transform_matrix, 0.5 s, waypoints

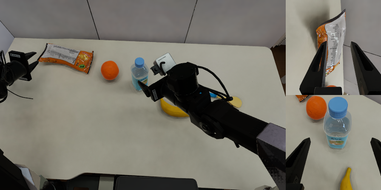R 360 -6 167, 70 54 -47, 61 -79 0, 90. L 471 452 82, 86 -13 -49, 48 -9 87, 36. Camera 56 10 665, 43 2 -90, 5 -100 0
right matrix: 0.375 0.608 0.699 0.360 0.288 -0.794 0.536 -0.006 0.881 0.001 -0.473 0.167; gripper: 0.090
left matrix: 0.153 0.480 0.864 0.471 0.988 -0.086 -0.127 0.452 0.013 0.873 -0.487 0.082; gripper: 0.036

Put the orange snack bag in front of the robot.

right matrix: 0.375 0.609 0.699 0.360 0.289 -0.793 0.536 -0.006 0.881 0.001 -0.473 0.167
left matrix: 0.144 0.496 0.856 0.496 0.989 -0.081 -0.120 0.448 0.010 0.865 -0.502 0.037
